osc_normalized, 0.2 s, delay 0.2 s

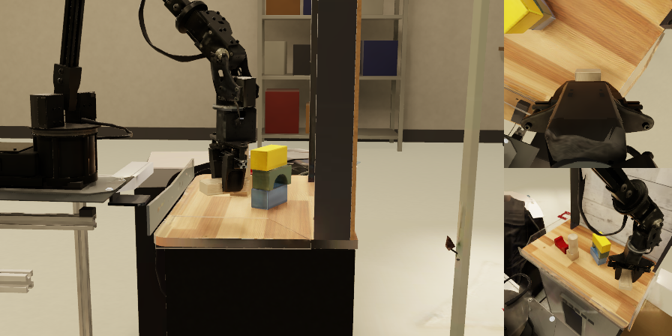R 252 -112 61, -2 2 -100, 49 -87 -3, 29. Camera 339 -957 242, -6 98 -19, 100 6 0

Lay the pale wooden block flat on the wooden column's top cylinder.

[-0.003, 0.155, 0.073, 0.004, 0.004, -0.005, 1.00]
